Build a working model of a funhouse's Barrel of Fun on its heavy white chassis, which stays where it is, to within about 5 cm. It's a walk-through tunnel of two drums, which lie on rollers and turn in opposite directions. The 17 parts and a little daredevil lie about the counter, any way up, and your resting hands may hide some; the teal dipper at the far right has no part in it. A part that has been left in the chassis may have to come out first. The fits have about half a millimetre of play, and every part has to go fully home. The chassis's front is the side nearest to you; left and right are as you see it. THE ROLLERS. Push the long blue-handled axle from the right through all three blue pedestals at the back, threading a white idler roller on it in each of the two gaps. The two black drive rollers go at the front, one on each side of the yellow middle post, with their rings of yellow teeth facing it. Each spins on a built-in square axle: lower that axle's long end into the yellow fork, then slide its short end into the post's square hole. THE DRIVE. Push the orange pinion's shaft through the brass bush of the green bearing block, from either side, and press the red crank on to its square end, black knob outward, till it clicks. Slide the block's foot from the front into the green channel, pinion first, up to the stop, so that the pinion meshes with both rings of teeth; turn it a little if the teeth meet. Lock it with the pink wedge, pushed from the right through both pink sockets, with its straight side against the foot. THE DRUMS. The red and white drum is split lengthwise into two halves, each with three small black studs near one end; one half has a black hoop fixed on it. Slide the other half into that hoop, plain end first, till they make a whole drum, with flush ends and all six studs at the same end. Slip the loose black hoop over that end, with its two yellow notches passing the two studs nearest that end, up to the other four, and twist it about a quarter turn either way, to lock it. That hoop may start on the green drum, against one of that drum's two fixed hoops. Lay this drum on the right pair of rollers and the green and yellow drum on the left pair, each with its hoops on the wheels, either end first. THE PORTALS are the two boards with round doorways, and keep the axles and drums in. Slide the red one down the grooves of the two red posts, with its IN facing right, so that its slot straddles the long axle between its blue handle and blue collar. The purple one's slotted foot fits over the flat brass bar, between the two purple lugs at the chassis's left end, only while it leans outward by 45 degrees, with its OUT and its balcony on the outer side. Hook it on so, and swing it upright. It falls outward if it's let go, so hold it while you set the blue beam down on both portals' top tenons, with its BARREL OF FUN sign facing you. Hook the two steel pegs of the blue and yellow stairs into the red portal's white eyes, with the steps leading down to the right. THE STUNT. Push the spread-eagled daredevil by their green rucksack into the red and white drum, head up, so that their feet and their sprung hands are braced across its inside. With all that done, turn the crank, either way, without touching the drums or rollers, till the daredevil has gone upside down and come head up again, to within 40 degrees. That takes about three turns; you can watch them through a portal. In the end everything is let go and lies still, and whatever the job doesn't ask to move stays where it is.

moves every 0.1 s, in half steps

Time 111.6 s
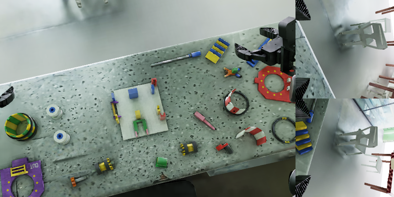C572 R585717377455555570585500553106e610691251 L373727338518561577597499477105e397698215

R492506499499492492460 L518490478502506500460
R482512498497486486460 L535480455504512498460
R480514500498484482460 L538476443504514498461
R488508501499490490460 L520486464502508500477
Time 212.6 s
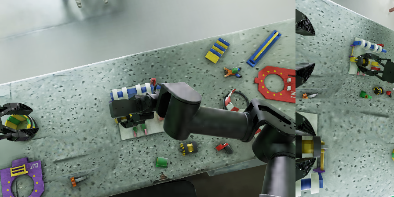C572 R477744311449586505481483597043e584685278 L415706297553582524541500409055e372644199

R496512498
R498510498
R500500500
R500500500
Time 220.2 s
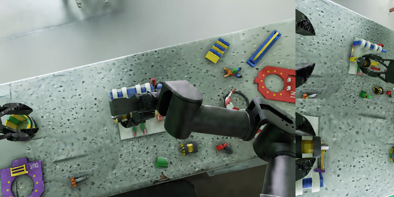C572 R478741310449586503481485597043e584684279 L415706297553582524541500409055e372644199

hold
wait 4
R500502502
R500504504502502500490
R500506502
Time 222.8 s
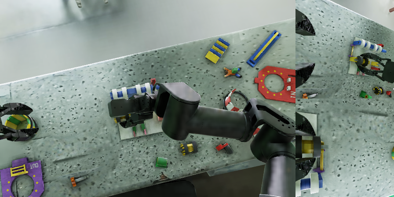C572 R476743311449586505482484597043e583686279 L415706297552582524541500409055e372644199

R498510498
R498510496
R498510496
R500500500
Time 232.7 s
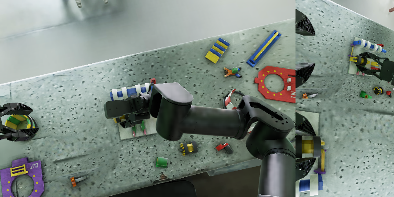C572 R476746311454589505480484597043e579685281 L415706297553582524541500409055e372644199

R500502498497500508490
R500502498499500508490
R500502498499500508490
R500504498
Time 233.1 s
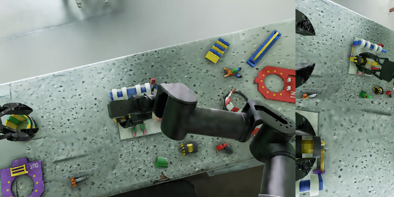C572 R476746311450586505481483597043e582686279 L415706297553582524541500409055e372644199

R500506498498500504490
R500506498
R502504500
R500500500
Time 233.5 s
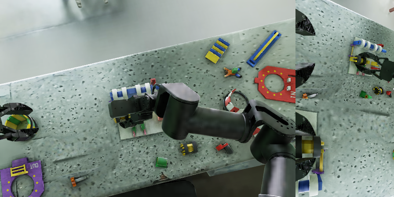C572 R476746311448585504481484597043e583687278 L415706297553582524541500409055e372644199

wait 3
R502500500
R504498500
R510498501
R514498501
R500500500
R500500500
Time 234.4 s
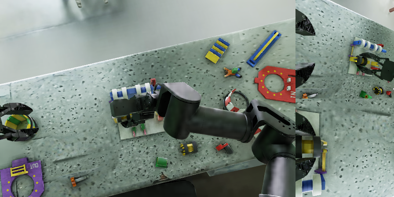C572 R477746311449586504481484597043e584686278 L415706297553582524541500409055e372644199

hold
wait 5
R502498500
hold
R500500502
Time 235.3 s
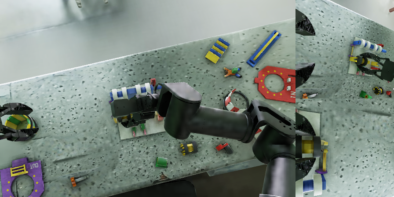C572 R477746312448586504481484597043e584686278 L415706297553582524541500409055e372644199

hold
R498502500
R500500498
hold
hold
R500498500
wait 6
R504498500
R508498503
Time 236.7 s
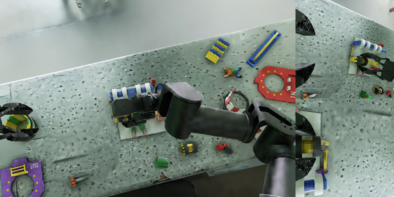C572 R478746312448586504481484597043e585686278 L415706297553582524541500409055e372644199

R506498503
R500500500
R500500500
R498500502
R496500504
R498500504
R498498504
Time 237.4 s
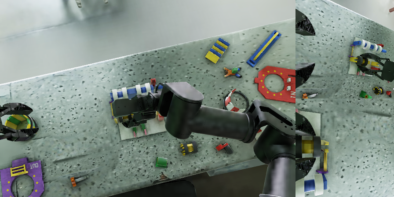C572 R478746311449586504481485597043e585686278 L415706297553582524541500409055e372644199

R498498504
R498498504500500500514
R498498504500500500514
R498498502502500500512
R498500502502500500505
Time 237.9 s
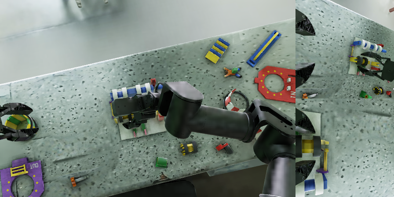C572 R478746312449586503481485597055e585685278 L415706297553582524541500409055e372644199

hold
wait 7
R522462496500500500507
R547424494500500500507
R569418493500500496505
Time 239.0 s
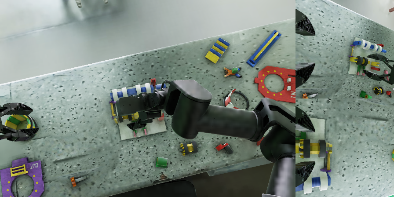C572 R484738310449586503480486597060e590682278 L415706297553582524541500409055e372644199

R578432479499500492500
R575458473499498492500
R569474475499498492500
R567486472497500490500
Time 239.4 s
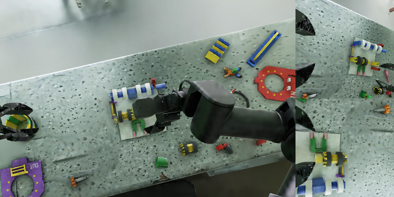C572 R499730304455589500479489597061e601675275 L415706297553582524541500409055e372644199

R565490472499500490500
R567496470499500492500
R569498471499500492500
R569500469497498492500
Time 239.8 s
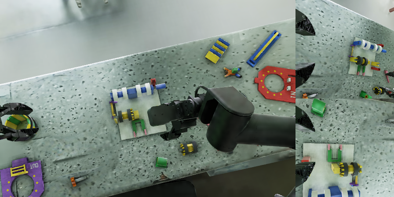C572 R513729298461592499477491597061e610670270 L415706297553582524541500409055e372644199

R568500466497498490500
R567500468497500490500
R540500480
R542506480499500494500
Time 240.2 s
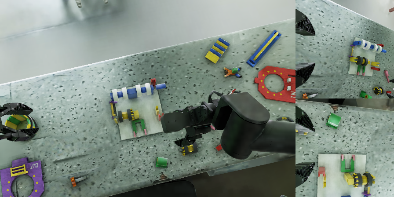C572 R524730293466594497477494597061e617665264 L415706297553582524541500409055e372644199

R555510471497498492500
R561512470497498492500
R538508482
R532514485498500496500
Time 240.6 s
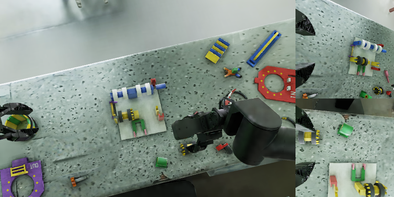C572 R533731289470595496475496597061e623660258 L415706297553582524541500409055e372644199

R530518485498500496500
R530520483497500494500
R523516486
R517512488
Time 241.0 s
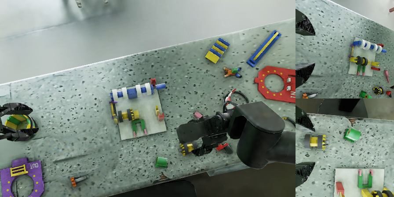C572 R537735287472596495475498597061e625658255 L415706297553582524541500409055e372644199

R517510492498500498500
R515508491
R515508491498500496500
R515508491
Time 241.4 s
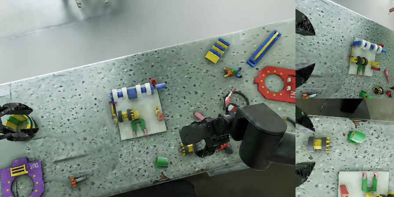C572 R540736285474596494475499597061e626657253 L415706297552582524541500409055e372644199

R513508491
R509506495
R504502496
hold
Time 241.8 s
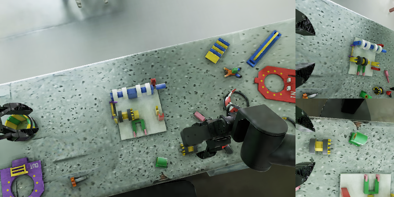C572 R541737285474596494475499597061e627657252 L415706297552582524541500409055e372644199

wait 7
R498512496500504498500
R497522492500510498500
R491530489
R491532493
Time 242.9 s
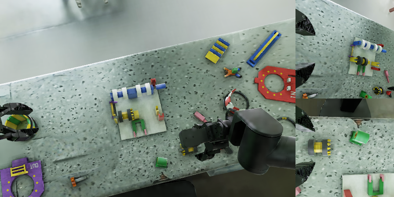C572 R541741284475597496479499598061e626659253 L415706297552582524541500409055e372644199

R488536495
R486538495
R488536495
R490530495
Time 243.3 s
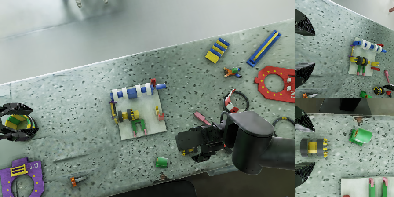C572 R539748283475597495479499598061e624663254 L415706297552582524541500409055e372644199

R492524497
R494514497
R494512499
R494514499
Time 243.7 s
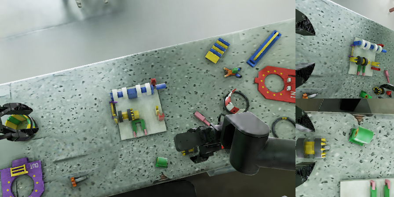C572 R538751283475597495479499598061e623665255 L415706297552582524541500409055e372644199

R494516499
R494516499
R492514499
R494510497
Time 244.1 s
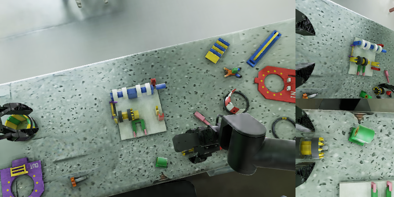C572 R538754283475597495479500598061e622667255 L415706297552582524541500409055e372644199

R496504500
hold
hold
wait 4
R500500500500500500460
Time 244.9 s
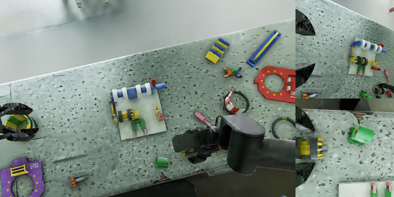C572 R537754282475597495479500598057e622667255 L415706297552582524541500409055e372644199

R500500500500500500460
R500500500500500500460
R500500500500500500460
R500500500500500500460
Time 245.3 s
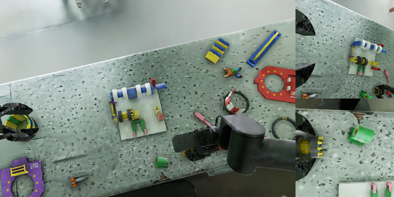C572 R537754283475597495479500598043e622667255 L415706297552582524541500409055e372644199

R500500500500500500460
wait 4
R500476500
R500450500
R499436506
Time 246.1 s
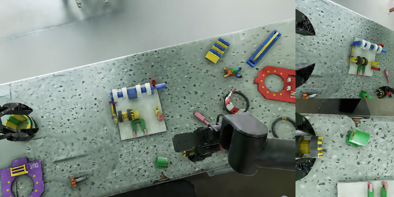C572 R537749282475597494479501598043e623665256 L415706297552582524541500409055e372644199

R499434508
R499460508
R499484508
hold
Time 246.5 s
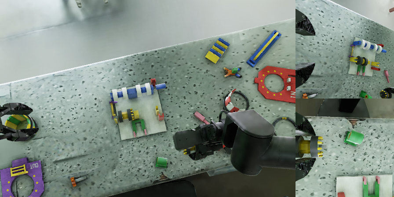C572 R537742282475597495479500598043e623663256 L415706297552582524541500409055e372644199

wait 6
R498478504
R495454506502500500490
R471460529506500501490
R452478544506498501490
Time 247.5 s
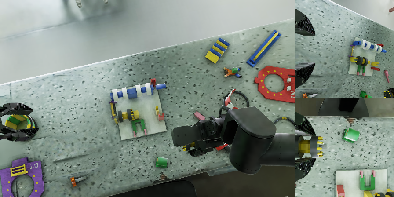C572 R534736286476597497479498598043e621663260 L415706297552582524541500409055e372644199

R457490532
R459498532502500500490
R452502544504500498490
R445500545
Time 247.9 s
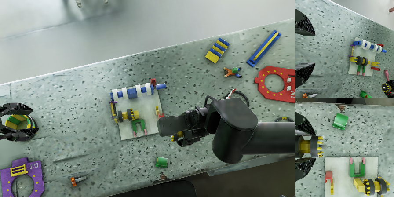C572 R525735294476597499479496598043e611667270 L415706297552582524541500409055e372644199

R447500545
R445502549504500498490
R447502545
R448500543
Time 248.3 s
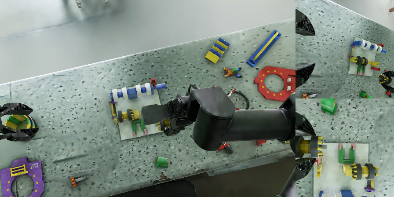C572 R514735303477597500479495598043e600669279 L415706297552582524541500409055e372644199

R447500547502500500490
R447500547504498500490
R454504538
R463506531504500498490
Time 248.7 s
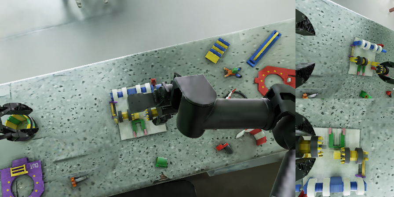C572 R505735311477597502478493597043e591669284 L415706297552582524541500409055e372644199

R470506523
R476504518
R482504518
R487510511
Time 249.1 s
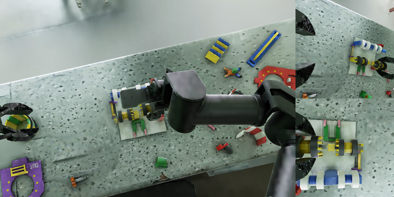C572 R501736315477597503479492597043e586669287 L415706297552582524541500409055e372644199

R494514503e496496504
R496516500502498500490e498496502
R498514504
R498516504
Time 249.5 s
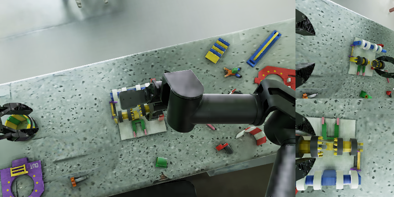C572 R500738316477597504478491597043e586668287 L415706297552582524541500409055e372644199

R498516502502500498490
R498510498
R498506496
R498504498
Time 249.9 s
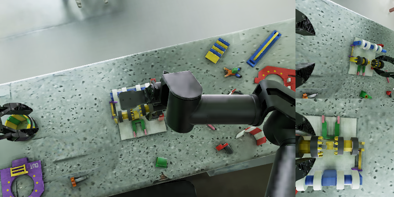C572 R500740316477597505478490597043e585669287 L415706297552582524541500409055e372644199

R498504498
hold
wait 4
R498506500500502502490
R498512500
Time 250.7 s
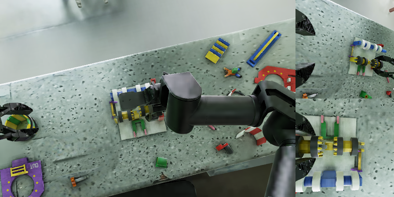C572 R499741316477597505478490597043e585670286 L415706297552582524541500409055e372644199

R498510498498504502490
R498506500
R500506502
R500506502
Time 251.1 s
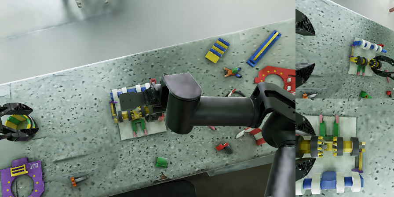C572 R499743315477597505480490597043e585671286 L415706297552582524541500409055e372644199

R500506500
R500506500
R500508500
R500500500
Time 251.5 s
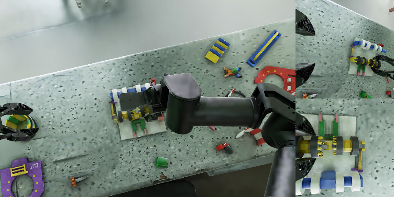C572 R499743316476597505480490597043e585672286 L415706297552582524541500409055e372644199

R500500500
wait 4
R502502498500500504490
R502504498499500508490
R504504498497500510490
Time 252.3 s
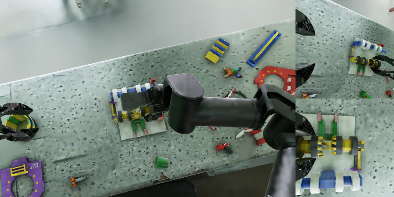C572 R499743316473596505480490597043e587673284 L415706297552582524541500409055e372644199

R504504498497500510490
R504504498497500510490
R504504498497502510490
R502504500499502512490
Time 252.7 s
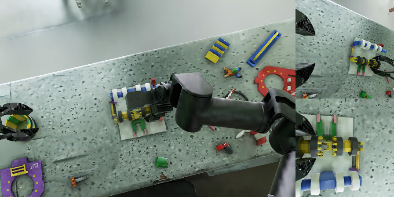C572 R499744316466594503481490598043e591675281 L415706297552582524541500409055e372644199

R502504500499500510490
hold
hold
hold
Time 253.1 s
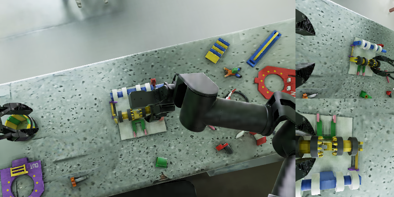C572 R499744316463593502481490598043e594676280 L415706297552582524541500409055e372644199

hold
R506500503
R510502503
R512502503
R512502503498502500490
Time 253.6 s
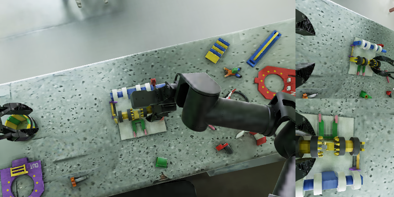C572 R500744316462593502481490598043e595675279 L415706297552582524541500409055e372644199

R510502503500502498490
R502502500501500494490
R500502500503500492490
R500504500503500492490
